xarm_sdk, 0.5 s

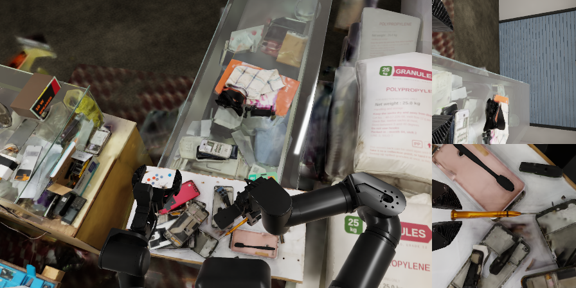R 318 -73 54, 0 0 -100, 84 55 0, 16. L 478 219 139, 96 -16 -25, -17 -98 -2, 105. Camera 11 25 1134, 48 1 -87, -1 -100 -2
right.set_servo_cartesian([318.1, -72.8, 53.7, -179.8, 0.2, 123.4])
right.set_gripper_position(129)
left.set_servo_cartesian([478.1, 218.5, 139.2, -174.7, -75.5, -15.1])
left.set_gripper_position(850)

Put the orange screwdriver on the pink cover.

right.set_servo_cartesian([278.0, -120.3, 53.5, -180.0, -0.2, 101.8])
right.set_gripper_position(0)
